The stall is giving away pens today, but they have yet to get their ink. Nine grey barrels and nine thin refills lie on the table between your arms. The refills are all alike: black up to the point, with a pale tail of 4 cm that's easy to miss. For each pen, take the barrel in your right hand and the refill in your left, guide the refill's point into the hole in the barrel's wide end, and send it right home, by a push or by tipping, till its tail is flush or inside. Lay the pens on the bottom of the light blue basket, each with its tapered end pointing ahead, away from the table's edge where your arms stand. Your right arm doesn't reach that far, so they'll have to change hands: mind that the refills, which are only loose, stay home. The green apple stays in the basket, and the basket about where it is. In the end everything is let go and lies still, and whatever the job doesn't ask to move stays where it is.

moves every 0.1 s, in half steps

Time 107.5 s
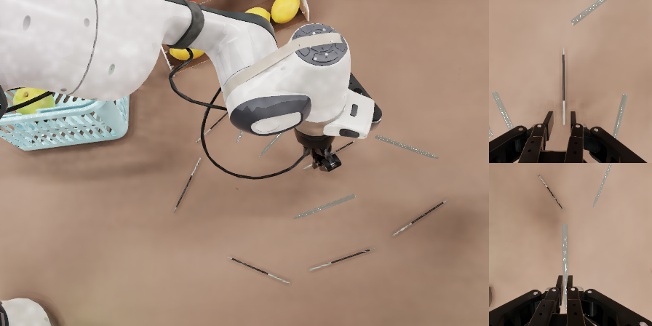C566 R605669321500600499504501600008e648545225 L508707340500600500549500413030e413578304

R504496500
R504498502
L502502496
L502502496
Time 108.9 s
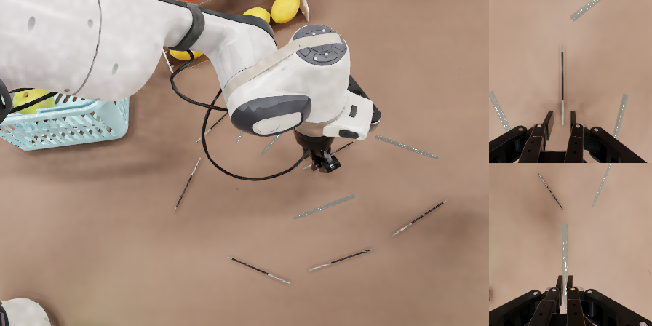C566 R606669321500600501503499600008e649546223 L508709339499600499549499413030e414579305

L505520502
L505516504
L507514503
L507510503
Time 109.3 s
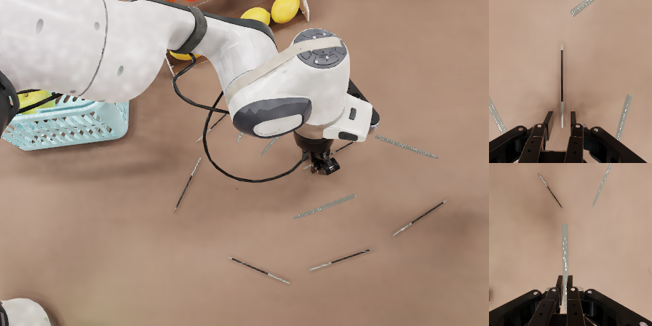C566 R606669321500600500503500600008e649546223 L508711339499600498550499413030e414581306

L509508504
L508508506
L508508506505502498500
L506508505505502498500
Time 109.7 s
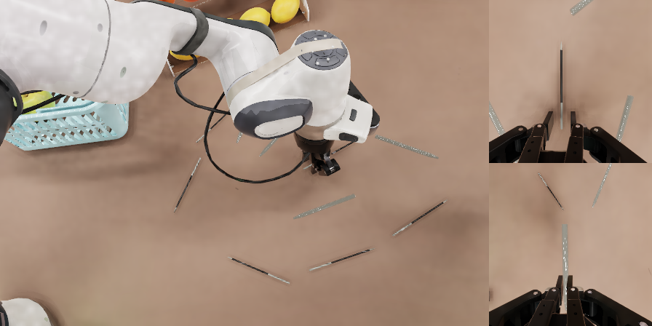C566 R606669321500600500503500600008e649546223 L508712339499600498550499413030e415581306

L506506505505502498500
L506504505503502497500
L507502508504502495500
L506502507504502495500
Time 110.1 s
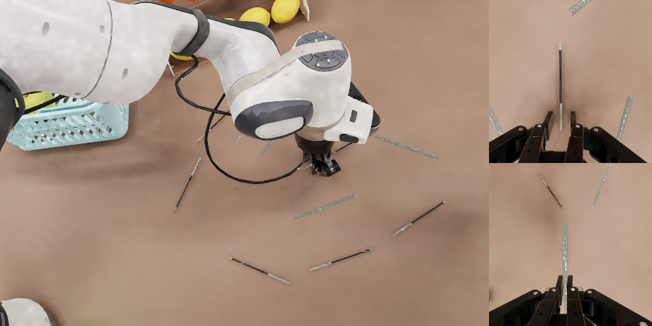C566 R606669321500600500503500600008e649546223 L508713338499600498549499413030e415582306

L506502507
L501504503
hold
hold
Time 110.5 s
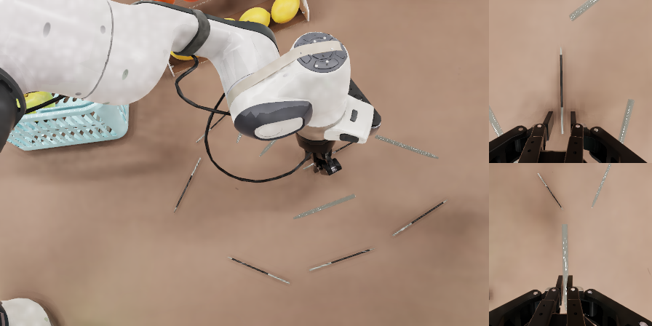C566 R606669321500600501503499600008e649546223 L509713340500600499548499412030e415582306

L496502498
L495502498
L495502498
R472508503492498507492 L495502498500498500472
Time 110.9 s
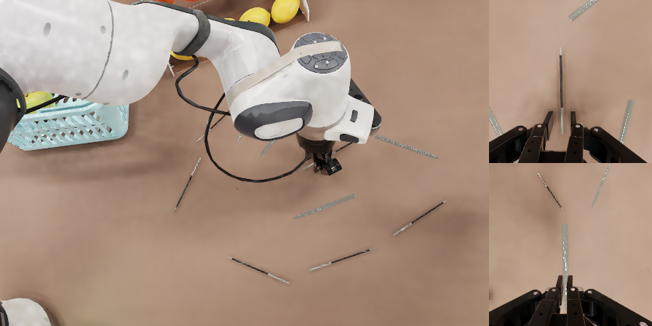C566 R606669321500600500503500600008e649546225 L509713340500600500548500412028e415582306

R444516508485494513492 L495500498500498500472
R393532517472490527492 L495500496499498502474
R352546527461484537492 L495500491499498502484
R327558538454482543492 L498500490499498502494
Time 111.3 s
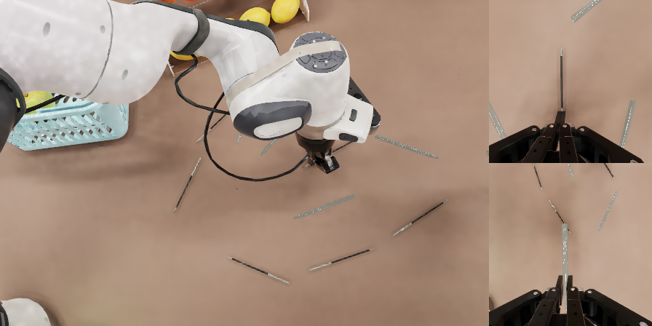C566 R591671322483598488499512599008e643544236 L509713340500600500548500412002e415582306

R318568547452480544492 L497500492
R314572552451478546492 L495470491
R312574555453478547492 L493442490499500502500
R310572556454478549492 L477390483503510503498
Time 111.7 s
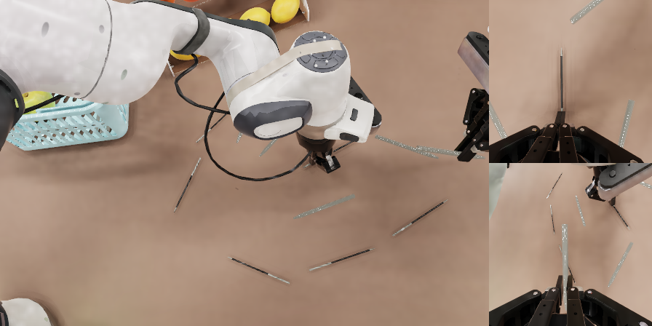C566 R565679326461585464485533593008e621548260 L510711340501600501548500412002e414580305

R307572553456478553492 L457342474504518506498
R323542543466482542492 L425308462506530511498
R341512536474486532492 L400294455508540517498
R393492524485490519492 L384294452514548526498
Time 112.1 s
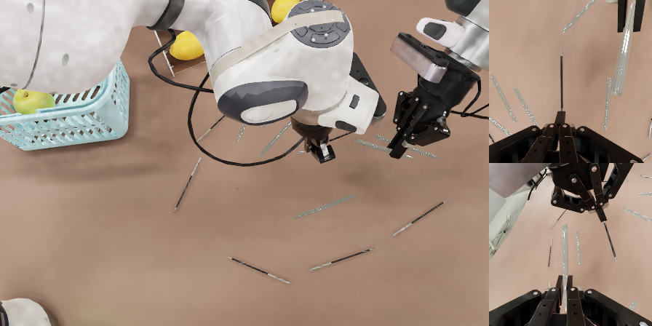C566 R540686332450569448471543585008e602561278 L505687337499600506534506406002e407567297

R435480512490494513492 L377300451520554533498
R471480506494498508492 L393316460533558552498
R487484501493500506492 L411332473546562567498
R491488496494502504492 L442360491557560583498
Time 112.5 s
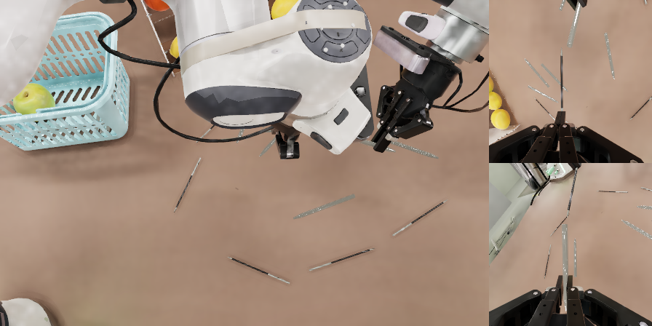C566 R536684334449567446468543584008e600564281 L491661333478594528501529404002e400555282

R491492491494502504492 L472386503559554593498
R491494491 L520436509549540581498
R494498495 L558484513534526566498
R497498497 L553512518516512542498
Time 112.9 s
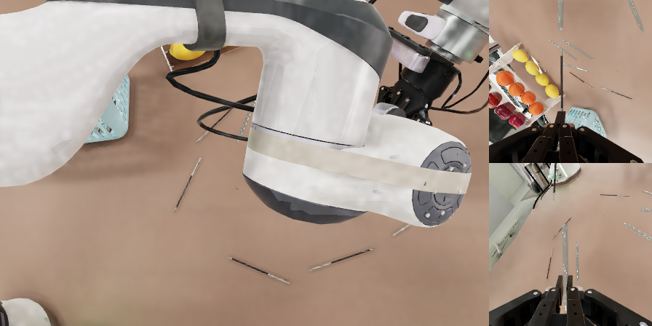C566 R535684333448565445467544583008e601564282 L493650332458569559466549420002e410559278

L534520522504502526498
L513508524498496514498
L502488521496494509498
L499474513497496507498
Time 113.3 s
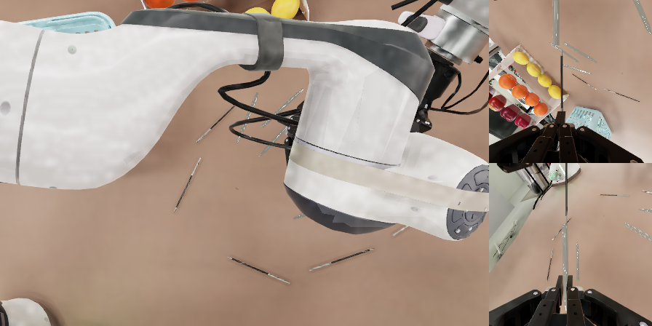C566 R535684333448565445468545583008e601564282 L496655334454565561463548420002e418566281

L498474505497498507498
L498482499498498505498
L498494495
L499504493
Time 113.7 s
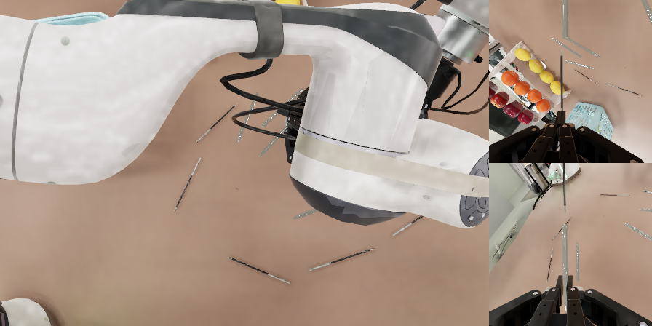C566 R535684333448565445468545583008e601564282 L496651335452564560462547420002e418566281

L499508493
L500508496
L499504497
hold
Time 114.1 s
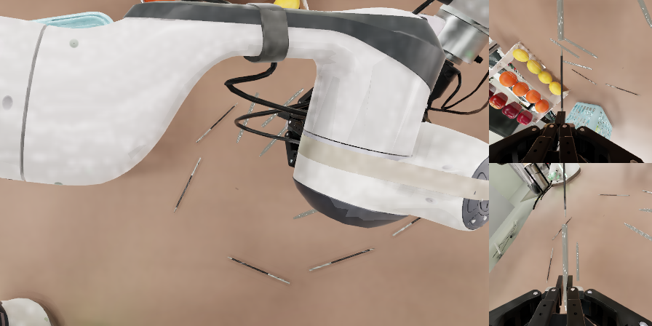C566 R535684333448565445468545583008e601564282 L496652335452564560462546420002e419567281

hold
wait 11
R489492500
R479484502
R480486500
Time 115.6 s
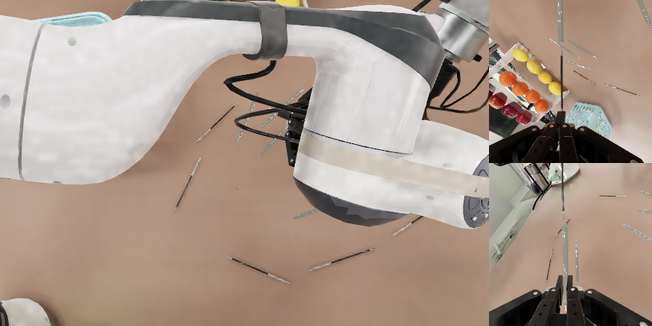C566 R534683334447565445468545584008e601564282 L496652334452564559462546419002e419566281

R484488497
R490494493
R494496493
R494496493
R496496494
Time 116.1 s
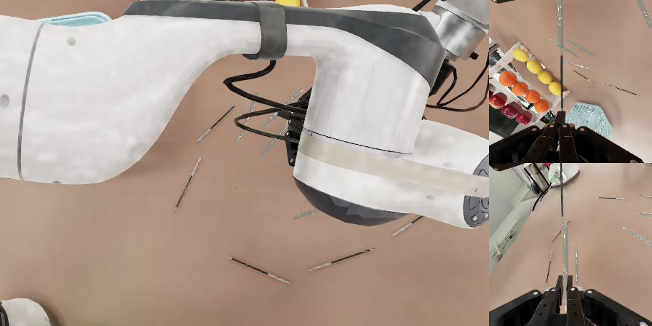C566 R532682334447565445468545583008e600564282 L496652334452565559462546419002e419566281

R496498494
R497498497
hold
hold
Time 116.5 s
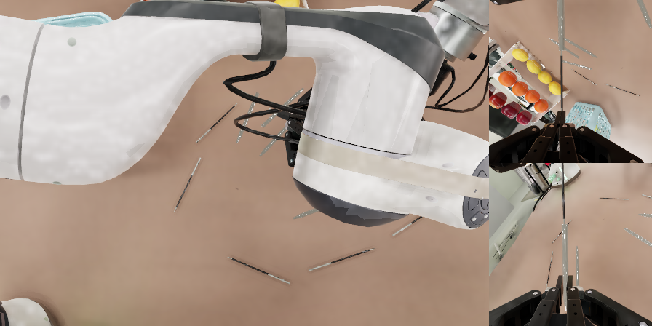C566 R532681333448565445468545583008e600564281 L496652334451564559462546419002e419566281

hold
hold
hold
R501500498
R500498500
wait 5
R496496498
R490494498
R492494499
R492496499
R494498499
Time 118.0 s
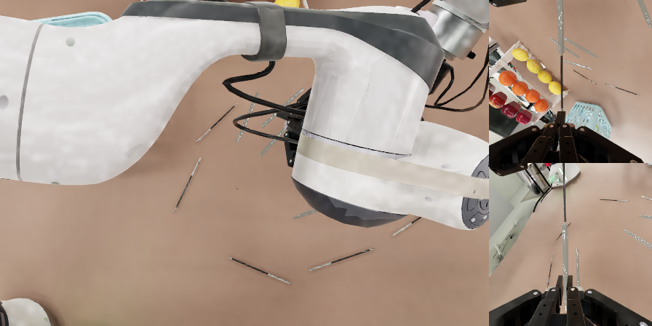C566 R531680333448565445468545583008e600564281 L495652334451564559462546419002e419566281

R496500500
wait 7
R494496504
R489494504501500503492
R480488504
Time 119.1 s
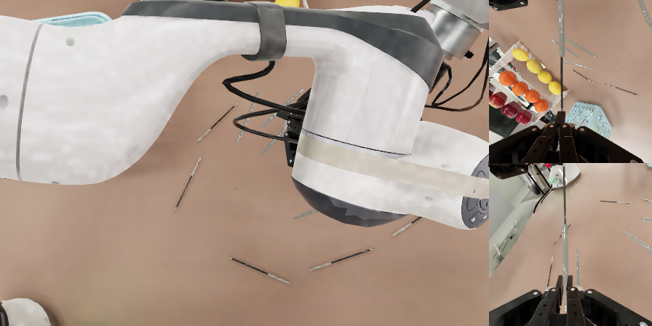C566 R530680333447565445467545583008e600564281 L495652334451564559462546419002e419566281

R475484502
R471478502
R466474502
R464470501
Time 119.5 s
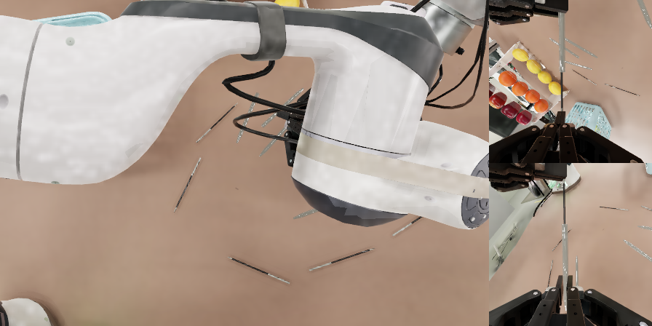C566 R525677333447564445467544584008e600564280 L496652334452564559462546419002e419566281

R464470501
R466472502
R469472501
R471474502 L500500500500500500524
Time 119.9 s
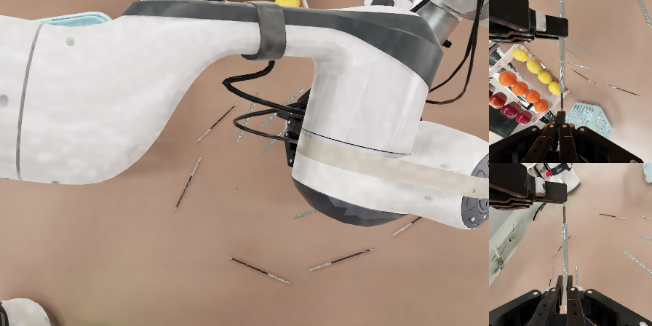C566 R519672334447565445467544584008e599563279 L496652334452565559462546419002e419566281

R473476501 L500500500500500500524
R470472499 L500500500500500500522
R468470499 L500500500500500500512
R465466500
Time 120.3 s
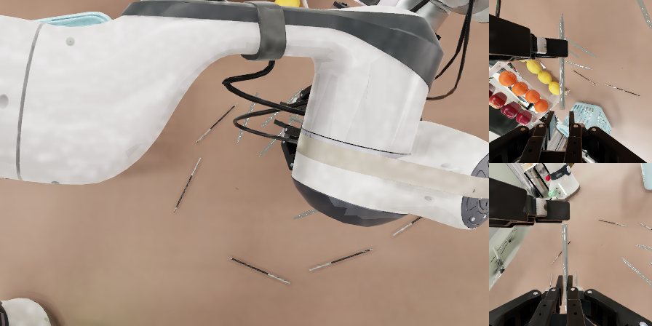C566 R514668334446565446467543584008e599563279 L496652334452565559462546419025e419566281

R463464499
R468468499
R472472498
R483480499
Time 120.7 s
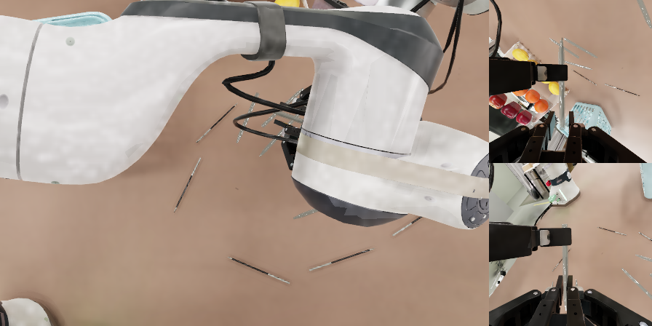C566 R509664334446565446467543584008e598563278 L496652334452565559462546419025e419566281

R489486500
R498494499
hold
hold
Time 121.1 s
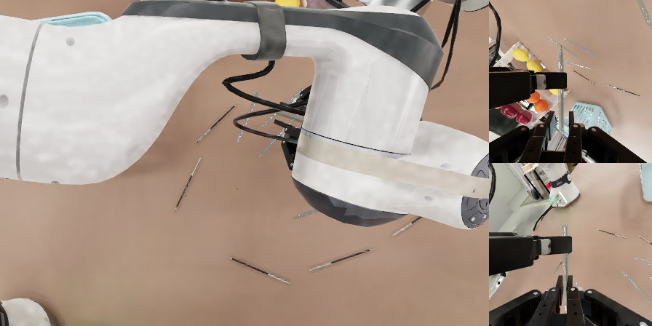C566 R507662334446565446467543584008e598563278 L496652334452565559462546419025e419566281

R503502497
R503502497
R503502499
R504502502
R503502503
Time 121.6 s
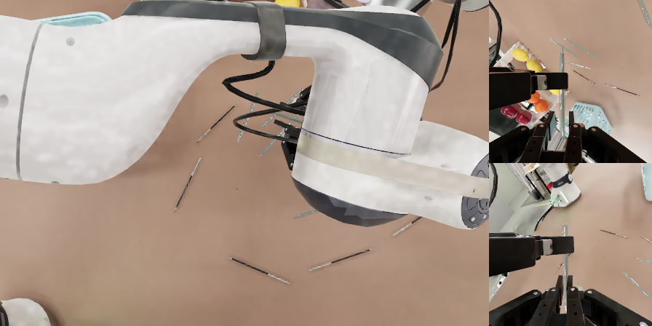C566 R507662333446564445467544584008e598563278 L496652334452565559462546419025e419566281

R503504503
R503504503
R503504503
R501504503
R501504503
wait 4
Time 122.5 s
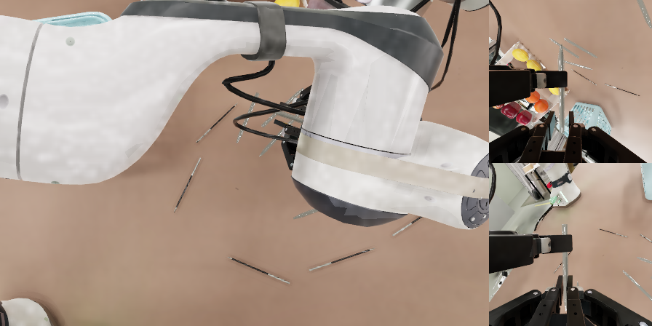C566 R508662334447564445467544583008e597564278 L496652334452565559462546419025e419566281

hold
hold
L500500500500500500475
R500500500 L500500500500500500475
L500500500500500500478
